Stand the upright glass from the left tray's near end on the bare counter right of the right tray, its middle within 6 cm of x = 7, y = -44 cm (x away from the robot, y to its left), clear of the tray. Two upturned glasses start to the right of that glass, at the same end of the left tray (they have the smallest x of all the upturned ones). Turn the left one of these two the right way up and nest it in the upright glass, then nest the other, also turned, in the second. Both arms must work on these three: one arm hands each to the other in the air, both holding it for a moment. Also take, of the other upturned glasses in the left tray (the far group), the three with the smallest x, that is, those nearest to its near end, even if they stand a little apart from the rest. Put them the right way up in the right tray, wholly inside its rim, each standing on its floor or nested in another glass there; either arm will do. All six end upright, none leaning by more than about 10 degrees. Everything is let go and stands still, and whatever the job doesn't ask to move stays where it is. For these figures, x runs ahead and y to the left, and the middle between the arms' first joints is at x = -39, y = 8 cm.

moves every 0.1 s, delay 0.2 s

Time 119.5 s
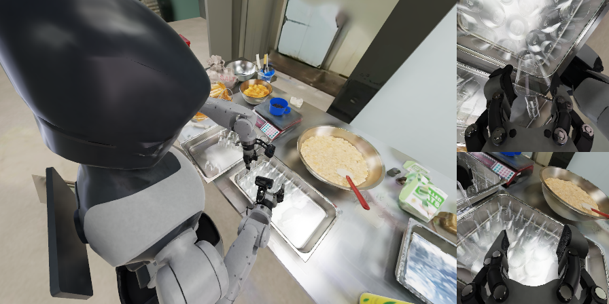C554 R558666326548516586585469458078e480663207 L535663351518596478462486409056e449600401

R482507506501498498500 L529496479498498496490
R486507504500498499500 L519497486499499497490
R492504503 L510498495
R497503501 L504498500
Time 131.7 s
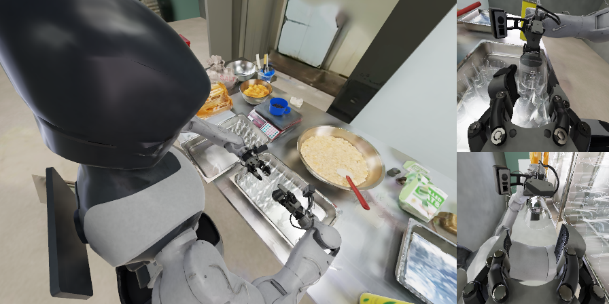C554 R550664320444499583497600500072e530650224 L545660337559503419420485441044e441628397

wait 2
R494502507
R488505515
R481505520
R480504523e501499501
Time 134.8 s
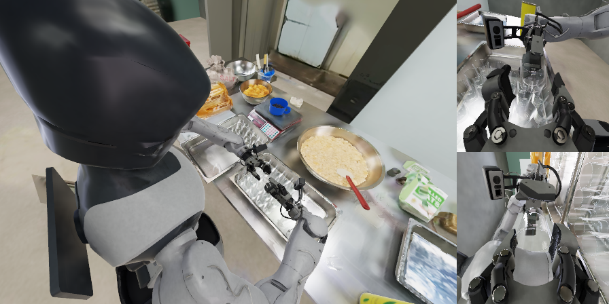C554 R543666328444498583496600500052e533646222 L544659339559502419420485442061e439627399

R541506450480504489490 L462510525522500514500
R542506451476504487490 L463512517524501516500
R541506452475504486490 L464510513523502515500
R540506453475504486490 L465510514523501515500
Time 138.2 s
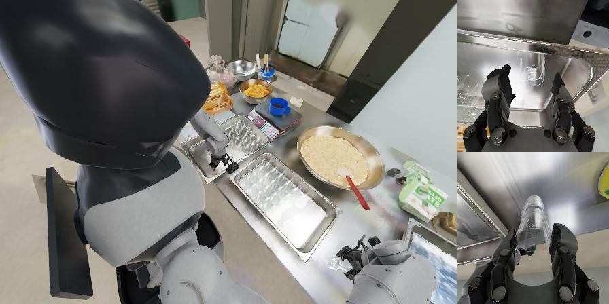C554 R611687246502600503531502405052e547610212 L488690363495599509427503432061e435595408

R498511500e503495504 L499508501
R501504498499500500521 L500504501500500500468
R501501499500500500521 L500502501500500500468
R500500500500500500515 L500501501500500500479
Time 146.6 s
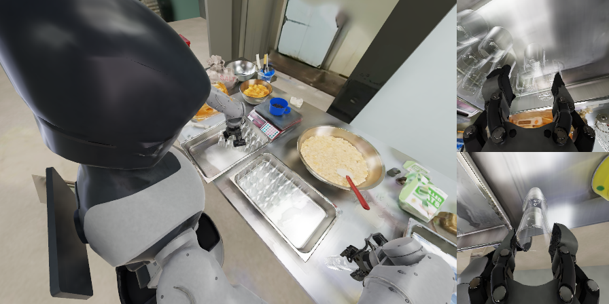C554 R610677246501600502538502407052e547604211 L505679405496600509403498477061e444574401

R502498499
R501498501
hold
hold
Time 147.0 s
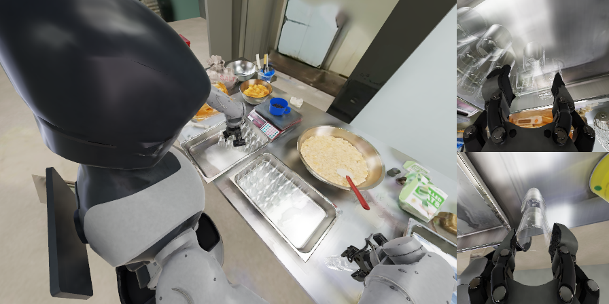C554 R610677245501600501537501407052e547603212 L505679405495599510403498477061e444574401

hold
R499506500 L498506501
R499511500 L498512503
R498516499 L497522504
R498518499 L497528505e509511498
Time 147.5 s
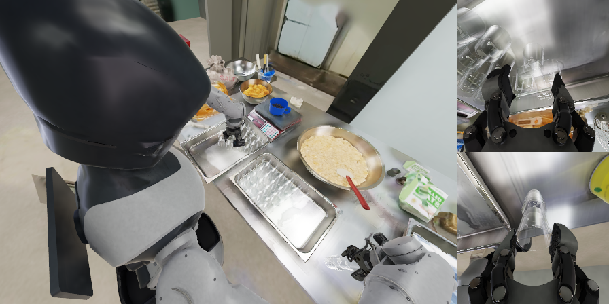C554 R611677246502600502537501407052e547603212 L505681405495599509403497477061e445575401

R498518499 L496526503e511508496
R498518499 L497521504
R498515499e501498502 L499513502
R498512499e501496502 L499508500
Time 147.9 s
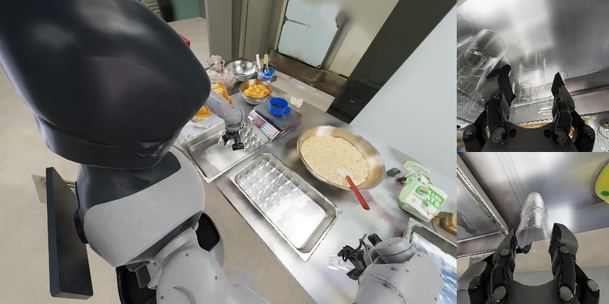C554 R611684246502600502537501407052e547605212 L504690407495599509403497477061e448579400

R501504498500500500521 L500504501500501499468
R501500500500500500521 L501502501500501499468e508493493
R501500500500500500515 L500500501500500500479e508492493
L499499502501500501487
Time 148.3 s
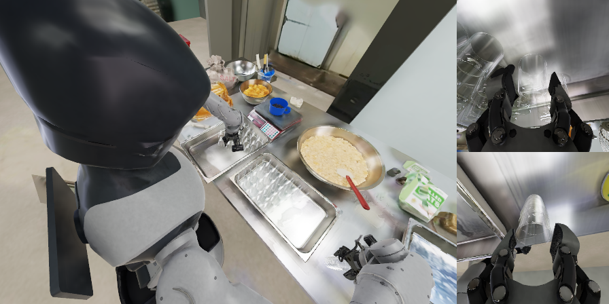C554 R610688246501600502537502407063e548604213 L504694407496600509403498478047e449581400

L499500501501500500487
L499500501501500500487
hold
hold
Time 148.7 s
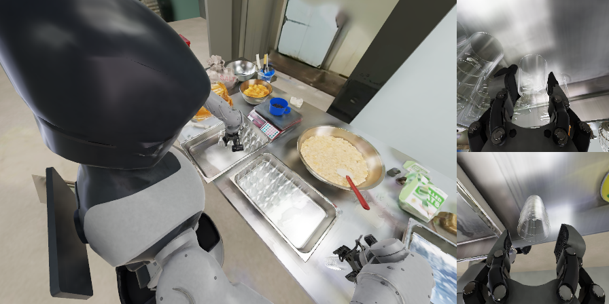C554 R610688246501600502537502407071e548604213 L504694407496599509403498478043e450579399

hold
R499492500 L500490499
R500485500 L501481499
R497470505503500501500 L504462499
R492459510506500502500 L505449497
R483469525514499505500 L514452485493498496490
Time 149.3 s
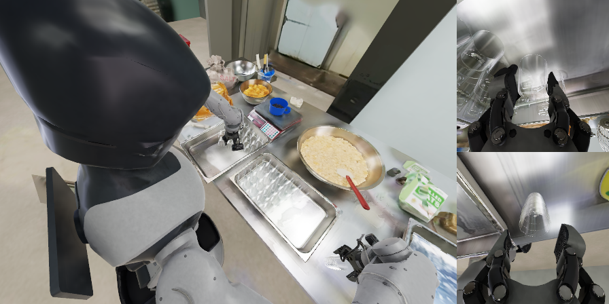C554 R609684246499600502538502407071e548603212 L503688406495599509403497478043e449576398

R475485536520498509500 L520461472485496493490e490480496
R470494536520497511500 L523476462479494491490e494493501
R469497536520498511500 L525486462478493491490
R468498536520498511500 L524493459476492491490
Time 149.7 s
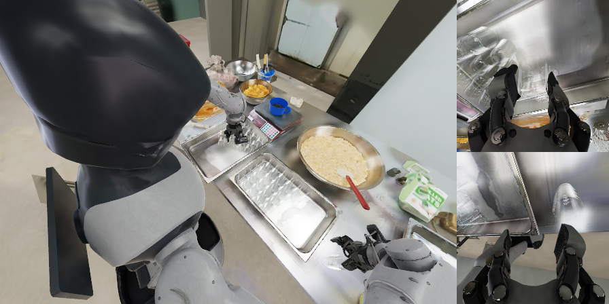C554 R601673258489597524538526411071e546602209 L509671398501600494403499474043e445567398

R468499535520498511500 L525494457475492491490
R469499535519498511500 L525494458475493490490
R468499535519497511500e499506499 L525494458475493490490
R468498536520497511500 L523494458475492491490
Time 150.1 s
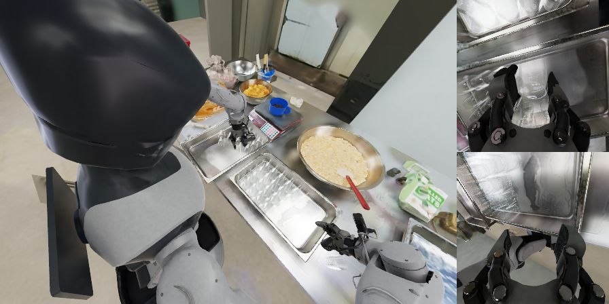C554 R587672275473582551534557425071e544605207 L519667382516591461407501464043e443572401

R468500535519497512500 L524494457475492491490
R467500536519497512500 L524493457475493491490
R467500537519497512500 L523494458475493491490
R467499537519497512500 L523494458475493491490
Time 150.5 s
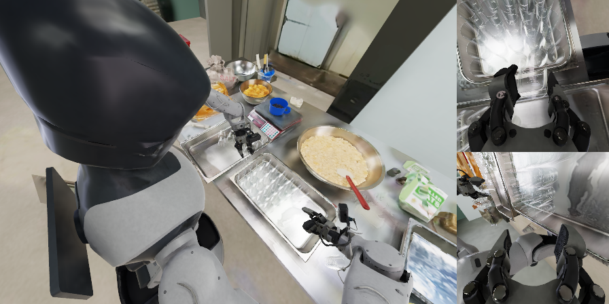C554 R574669292459557571525582448071e544608207 L528664367534568435411499454043e443583404

R467500538520497512500 L523494457475493492490
R467500537519497511500 L523494456476493492490
R468501535518497511500 L522494457476493491490
R474500529515498509500 L518495463479495493490
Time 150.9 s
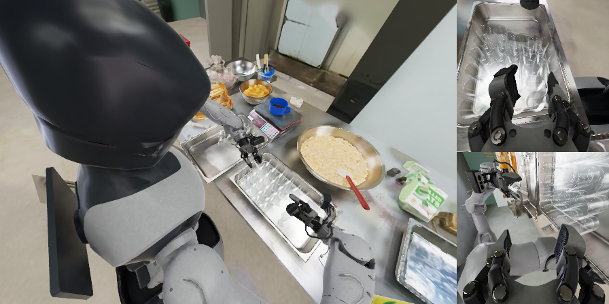C554 R561667308448526582511596476071e545615212 L537661352549536420416493446043e446596403

R479502522511498507500 L515497469483496495490
R486500516508499505500 L513497479488496495490e505528490
R489500512506499504500 L509497485491498497490e502523492
R494500506503499502500 L505498494495499498490
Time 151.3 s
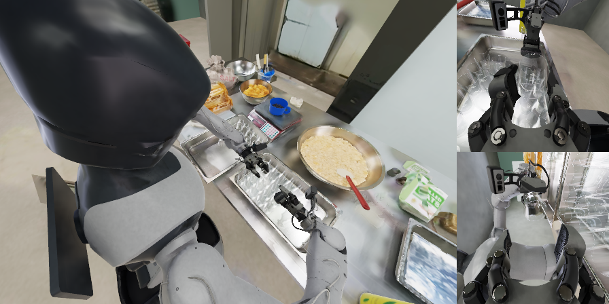C554 R551666319445503583500600496071e546622218 L544660339557508418420486442043e450609399

R498501502 L503498498
L502498500
L502497499
L501498499
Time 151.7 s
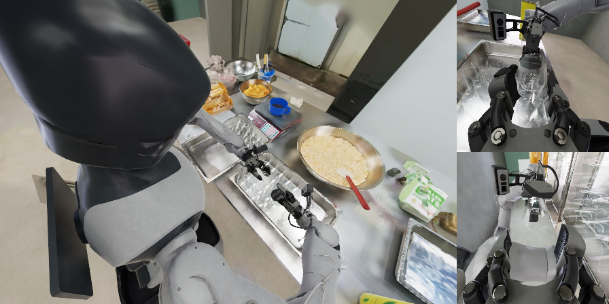C554 R549665321444499583498600500071e546624220 L545660337558502419420485442043e451614398

L501498499
L501498499
hold
hold
hold
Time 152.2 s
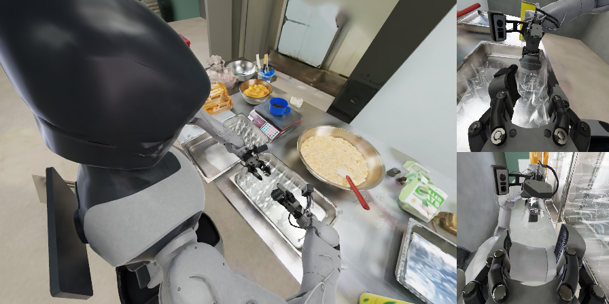C554 R549665321444499583498600500071e546624220 L545660337558502419420485442043e451614398

R493501507
R487502514501501501500
R482502519
R480503521
R486500516
R491500509
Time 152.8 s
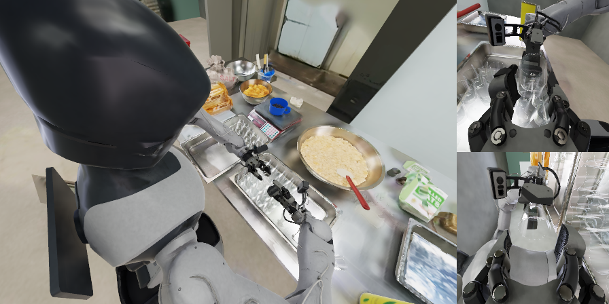C554 R545666327445498584497600501071e546625221 L545660337558502419420485442043e451614398

R497500504
R497500502
R499500501500500500468
R499500501500500500468
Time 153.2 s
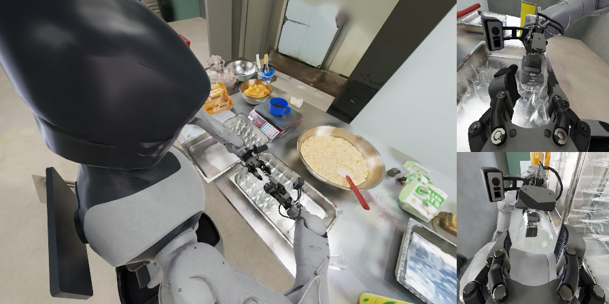C554 R542666330445497583496600501071e546626222 L545660337558502419420485442043e451614398

R499500500500500500479
R499500500500500500487
R499500500500500500487
R499500500500500500487
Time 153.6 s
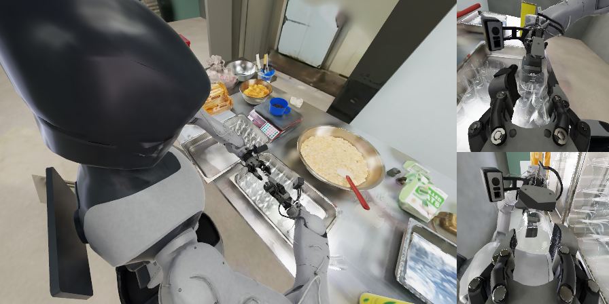C554 R541666330445497583496600501053e546626222 L545660337558502419420485442043e451614398

L500500500500500500520
L500500500500500500520
L500500500500500500515
hold
R506500493 L495500508
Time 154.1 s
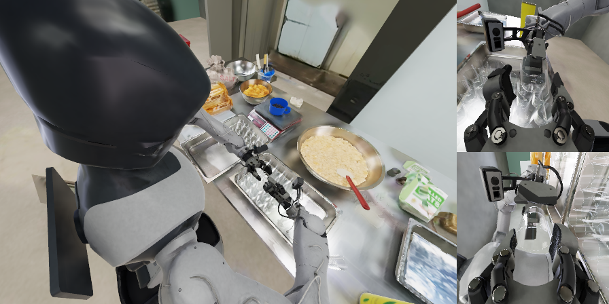C554 R541666330445497583496600501053e546626222 L545660337558502419420485442060e450614398

R511500486 L489500515
R521503473494500495490 L480504535506499504500
R527506464489500491490 L472508548511499508500
R528504465485500486490 L471508555517498512500
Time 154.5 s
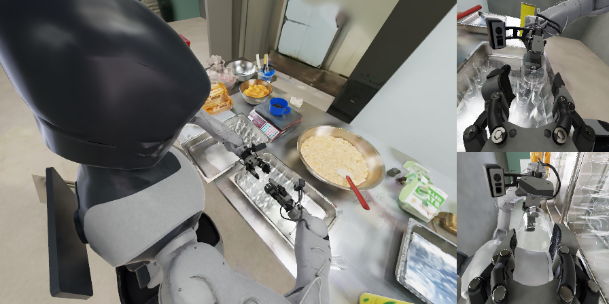C554 R543667326443499582497600499053e546625221 L542660340558503419420485442062e448612400

R524506470482499484490 L471509553521498515500
R521503474482498483490 L472507553522499515500e467466515
R521503475481498483490 L473507554522499515500e469472511
R520502476482499484490 L474506553521498514500
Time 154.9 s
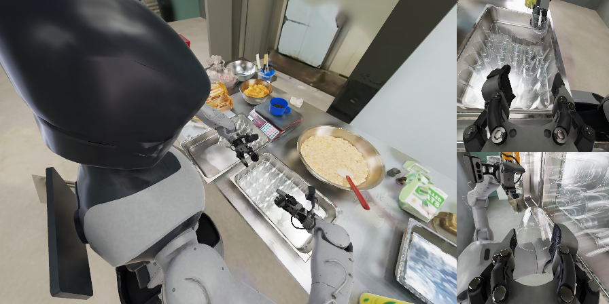C554 R553672313444530577517595476053e546617214 L531663360555534424424485437062e436599408

R519502476482498484490 L473506552521499514500
R519503475482498484490 L471508553522499516500
R519502476482498483490 L472508554522498515500
R518503475481498483490 L472507553522499515500e491483499
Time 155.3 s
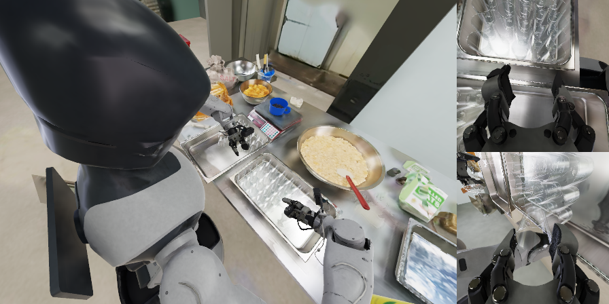C554 R561676301453563562540578451053e546609210 L520667379544568441428488432062e426588410

R517503476482497484490 L471508553521499516500e494488499
R518504476482497485490 L473507552521498515500
R518504476481498485490 L473507553522498515500
R516504478482497484490 L472508552521499515500
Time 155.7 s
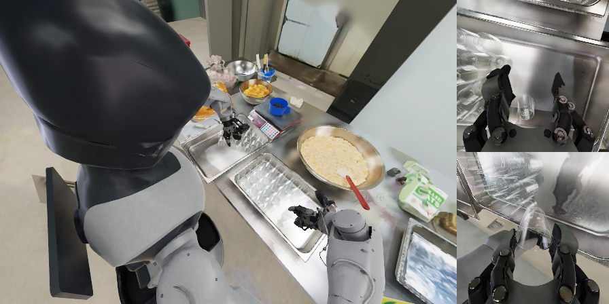C554 R570678289470587540558549435053e546604209 L509671398526591467431493428062e424580410

R515504479483497485490 L473508552521499515500
R512503482485498488490 L476507545518499513500e507500498
R510502486488498490490 L481505536515500511500e505504500
R506502491492498493490 L487505524510499507500
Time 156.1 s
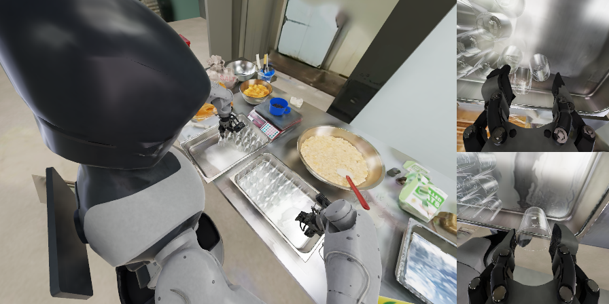C554 R578681278491599514567517428053e546601210 L499675417504600496433500426062e427576408

R504502494494499496490 L491504517507499505500
R502500497497499498490 L494502510504500503500
L497501505
L498501502
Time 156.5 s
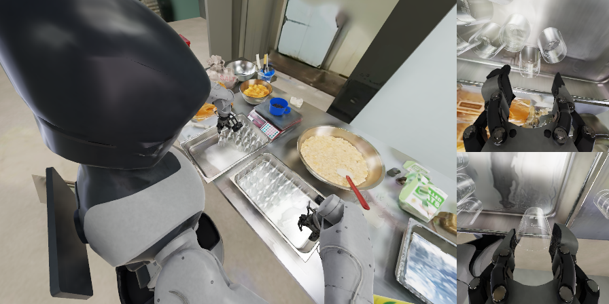C554 R581681274500600503569502428053e547600211 L494677426495599509433503426062e429577408

L498501502
L498501502
L498501502
L498501502
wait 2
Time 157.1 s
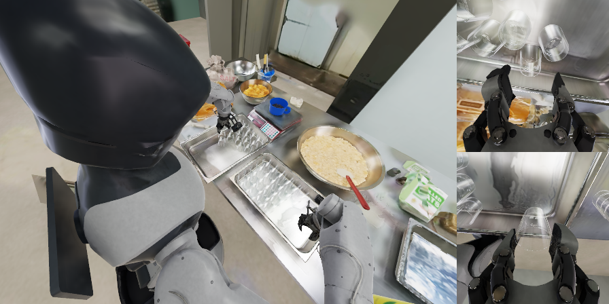C554 R582681274500600503570502428053e547600212 L494677426494599510433503426062e429577408

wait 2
R500509500 L500506502500503500500
R501517500 L500512504499507500500
R500531499 L500517502499506500500
R499540499 L500518502499504500500
R497538498 L500519500
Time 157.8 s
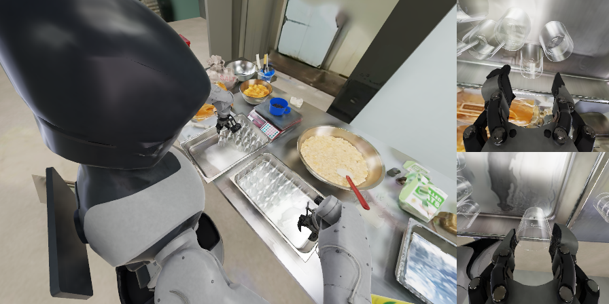C554 R582685274501600503570502428053e547601212 L493681428494599510429503430062e430579408

R496531499 L501519500
R497520501 L501515499
R497512500 L501510498
R499506501500500500520 L502504498500500499467
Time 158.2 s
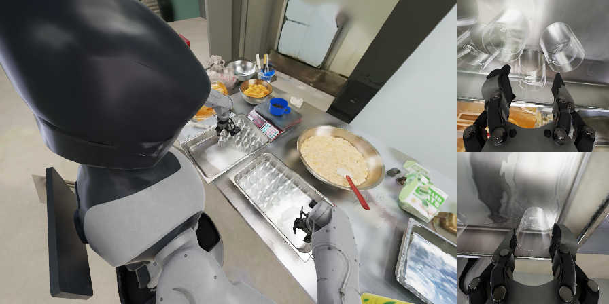C554 R582698274501600503570501428053e548605214 L492688429494599510427502432062e432583408

R499503501500500500520 L503501498500500499467
R499502501500500501515 L503500498500500500479
R499502500 L502500498500500500486
R499502500 L502500498499500500486
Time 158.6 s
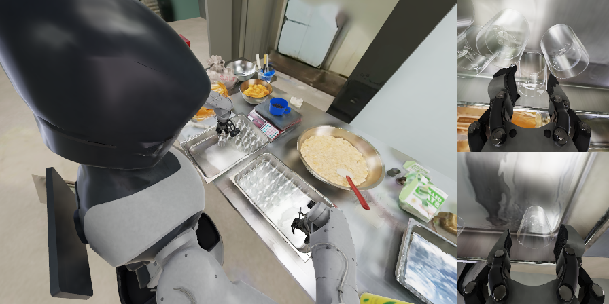C554 R582700274501600503570501429070e548606215 L492690429494599510427503432045e432584408

L501499498499500500486
L501500499
L501500499
hold
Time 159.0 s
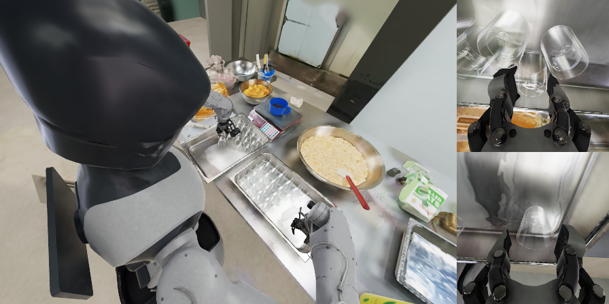C554 R582700274500600503570502428072e548606215 L492690429494599510427502432045e432584408

R500492500 L502489498
R500483500 L502478498
R497466507505501503500 L504458498
R495455513510502506500 L503445497
R492464520515502510500 L516453478492500493490
R489478524519503513500 L525468461484500488490
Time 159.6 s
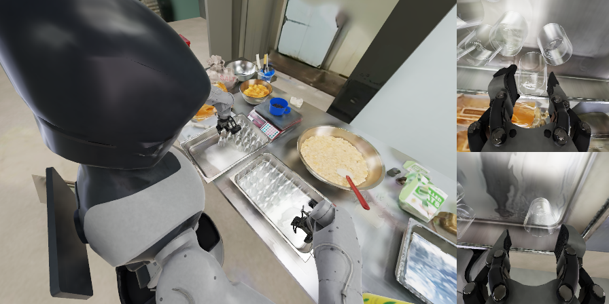C554 R579692275495600506569508428072e548604213 L493679426493599509427501432045e430579408

R487486523519504515500 L529483448479500485490e483508506
R486489522519503516500 L533491443478500484490e486518508
R486490522519503516500 L532496439476500484490
R487490522519504516500 L532496438475500484490
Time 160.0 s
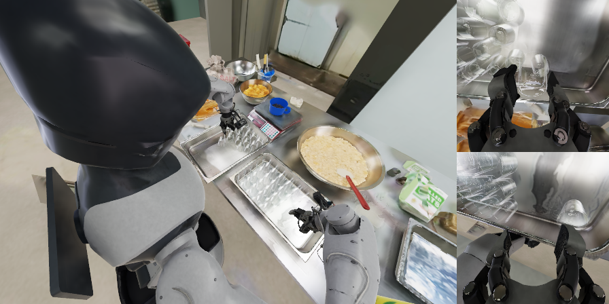C554 R572683287475591532562541433072e547604210 L504666411511598486427499432045e425577409

R487490522519504515500 L531496441476499484490
R486491522518503515500 L531497441476499485490
R484491522518503516500 L530497440476500485490e504536503
R484491523519503516500 L531498440476500485490e508541501
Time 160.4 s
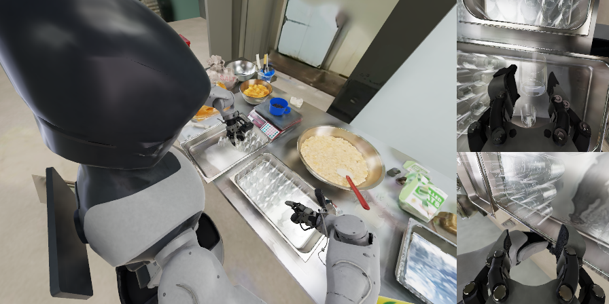C554 R564677298457570557546572447072e546608210 L517663387535582454426493433045e423586411

R484492523519502516500 L531497439475500484490
R484492524518502516500 L531498440476500484490
R484492524518502516500 L531498440476500485490
R483492523518502516500 L531498440476500486490
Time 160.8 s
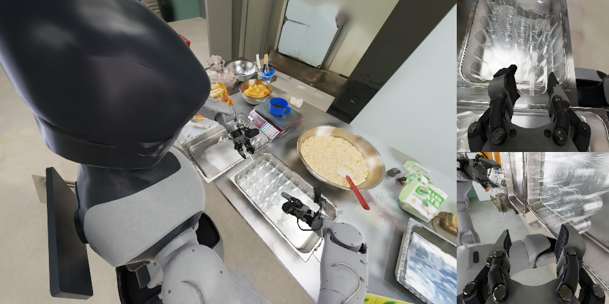C554 R557671309446539575525592470072e546614213 L530660364551550430424489436044e428601410

R486495519514502513500 L527499448479500488490e525549477
R488497515511501511500 L522500456482500489490e522545475
R492496511508500508500 L517500470487500492490
R494499508506500505500 L511502479492500495490
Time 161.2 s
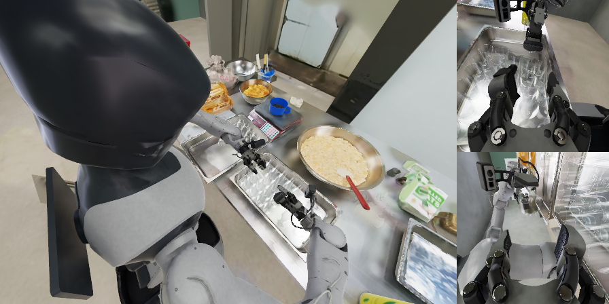C554 R550667319444508582504600493072e546621218 L542659343558514420421486440044e438618403

R497499504503501502500 L506500492496499498490
R499500501 L501501498
hold
hold
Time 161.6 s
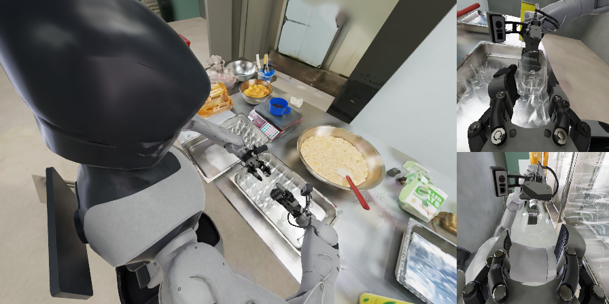C554 R548666322444498583497600500072e546625220 L545660336559502419420484442044e443625398

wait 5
R494499506499500499500
R488499512498500498500
R484498517
R484499519
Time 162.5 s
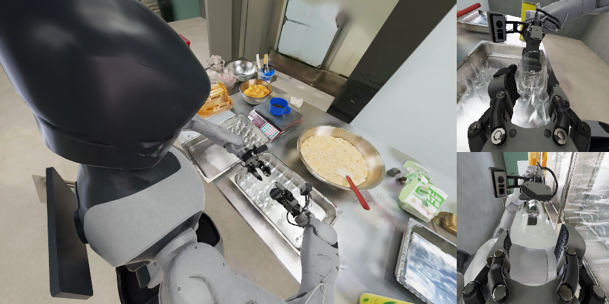C554 R547666323445500583498600498072e546624220 L545660337559502419420484442044e443625398

R488500514
R491500509
R496501504
R497500502
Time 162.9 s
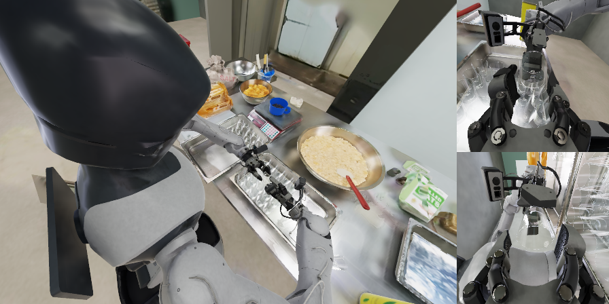C554 R542665329444501583499600498072e546624221 L545660337559502419420484442044e443625398

R499500501500500500467
R499501501500500500467
R498501501500500500479
R499500501500500500488
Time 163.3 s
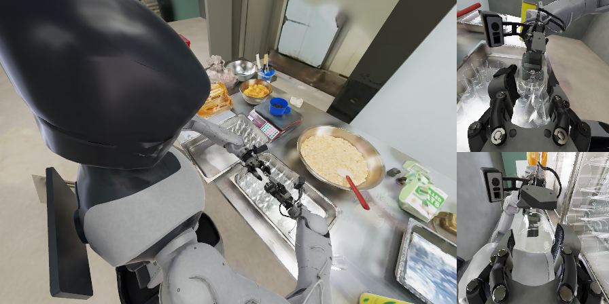C554 R542665330445501583499600498056e546624221 L545660337559502419420484442044e443625398

R499500500500500500488
R499500500500500500488
L500500500500500500519
L500500500500500500519
L500500500500500500514
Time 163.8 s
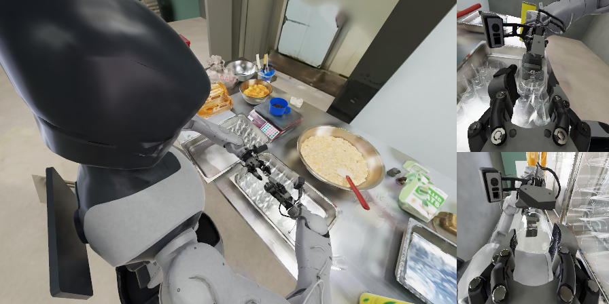C554 R542665330445501583499600498052e546624221 L545660337559502419420484441046e443625398

L500501500
R505500493 L494500508
R510500487 L489500517
R522502476495500496490 L479504534505497506500
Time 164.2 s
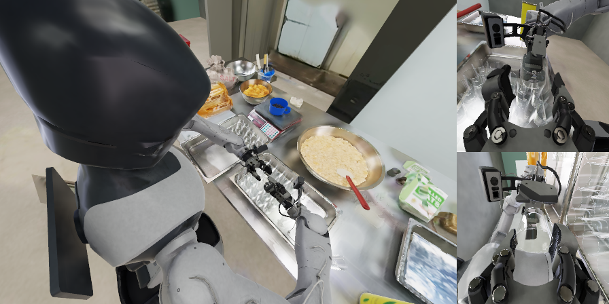C554 R541665330444501583499600498052e546624221 L545660337559502419420484442061e441625399

R531504467489499492490 L471507545509494513500
R535505471485500487490 L470507549513492517500
R532506478482500484490 L471507544515491520500
R528504481482498483490 L472505541515491520500
